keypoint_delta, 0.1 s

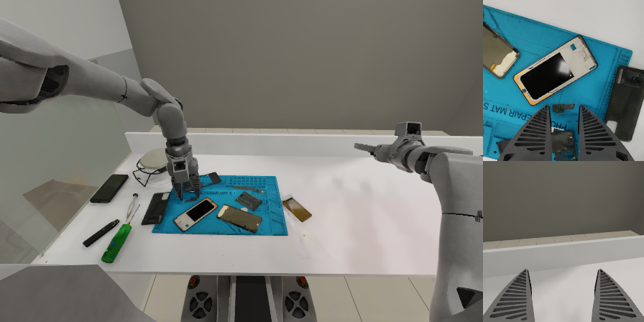R 510 405 639, 18 43 89, 98 0 -20, 119. L -203 550 527, 0 100 0, -97 0 -26, 52. Base. Camera 581, 0 59 81, 100 0 0

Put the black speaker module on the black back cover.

R500500500504500499496500501 L501505499497500498505500502 B500500500
